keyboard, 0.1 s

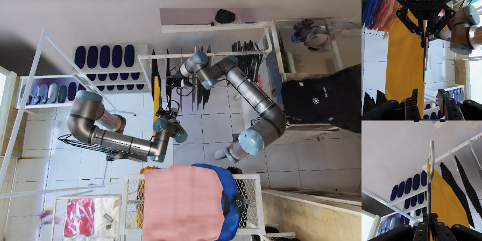R -131 1214 406, -43 57 70, 82 58 3, 7. L -70 1120 524, -56 81 -14, -82 -57 -3, 33. Camera 1492, 0 96 26, 100 0 0

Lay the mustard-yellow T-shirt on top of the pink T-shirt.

R> x7 L> a3 f5 s1 x1
